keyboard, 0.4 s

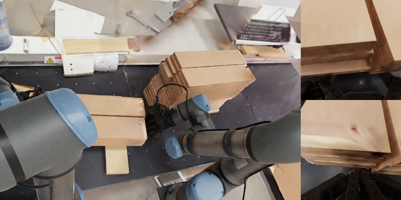R 262 943 508, -62 78 -13, -22 -1 98, 1. L -99 953 491, 63 77 3, 5 0 -100, 86. Camera 1007, 26 78 57, 95 -32 0

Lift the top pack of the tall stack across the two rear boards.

R> a4 f20 L> a3 f20 x1
